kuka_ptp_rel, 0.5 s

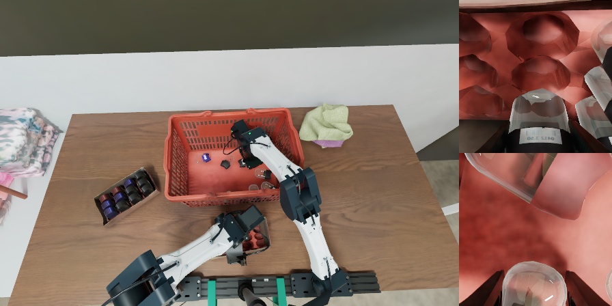R joints 27 144 125 -65 10 94, 469 -52 25, 16 -12 -98, -92 -37 -10, 43. L joints -56 88 51 -45 -8 118, 177 40 59, 18 -3 -98, -13 99 -5, 40. Camera 46 59 916, 46 -2 -89, -3 -100 0

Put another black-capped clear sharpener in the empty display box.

R: PTP_REL {A1 0.03, A2 0.49, A3 0.48, A4 -0.02, A5 0.19, A6 -0.13}
R: GRIP(35.3)
L: PTP_REL {A1 0.00, A2 0.02, A3 0.08, A4 -0.09, A5 0.00, A6 -0.04}
L: GRIP(34.6)
